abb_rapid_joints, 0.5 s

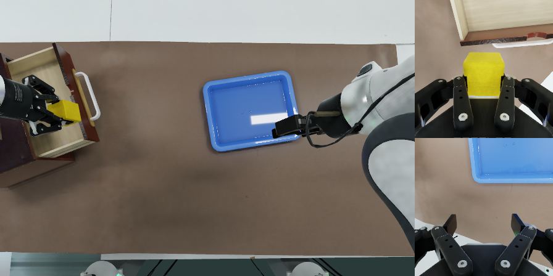R joints 8 0 2 -96 23 94 4, 525 -200 321, -11 36 -92, 8 -93 -37, 83. L joints -1 2 -4 -97 -13 101 -104, 584 349 275, 2 -23 -97, 96 26 -5, 44. Camera 455 -12 838, 11 0 -99, 0 -100 0
T_ROB_R: MoveAbsJ [8.3,0.0,2.1,-95.8,22.5,94.1,3.6], vmax, fine, tool0;
T_ROB_R: g_MoveTo 82.7;
T_ROB_L: MoveAbsJ [-1.0,2.3,-3.5,-97.3,-13.5,101.0,-104.0], vmax, fine, tool0;
T_ROB_L: g_MoveTo 44.4;

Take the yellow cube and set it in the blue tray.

T_ROB_R: MoveAbsJ [10.7,-2.5,4.5,-101.0,31.6,101.2,5.9], vmax, fine, tool0;
T_ROB_R: g_MoveTo 77.6;
T_ROB_L: MoveAbsJ [-2.5,-5.4,-4.8,-107.6,-20.0,105.9,-101.9], vmax, fine, tool0;
T_ROB_L: g_MoveTo 3.7;
